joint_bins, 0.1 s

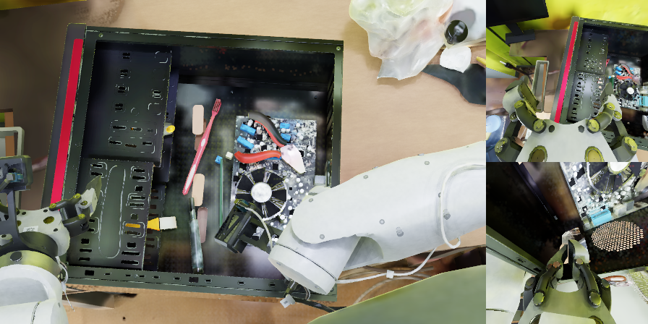R joints -3 -61 -19 -113 -4 47 68, 266 -68 147, 0 -1 -100, 67 -74 1, 0. L joints 90 -85 -93 -127 78 -8 -64, 452 237 273, 80 -14 -58, -17 -99 0, 121. Camera 196 47 1079, 25 -8 -96, -29 -96 0

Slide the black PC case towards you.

128 133 125 122 128 130 125 0 128 128 128 128 128 128 128 255
